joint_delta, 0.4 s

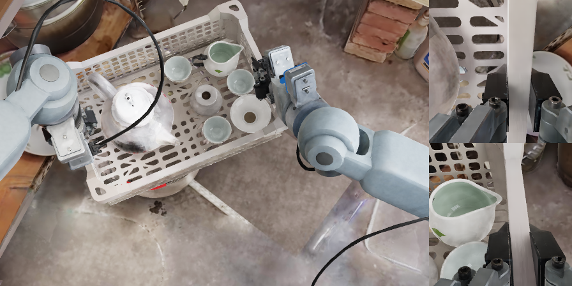R joints -38 42 -10 119 82 -33 55, 564 -187 404, 80 6 -59, 7 -100 -1, 13. L joints -46 -52 91 -90 7 -35 63, 518 183 393, 7 1 -100, -7 100 1, 13. Camera 122 52 1444, 28 -10 -95, -32 -95 0

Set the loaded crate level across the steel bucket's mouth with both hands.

R616553416409504486471487 L514519492557505466496487
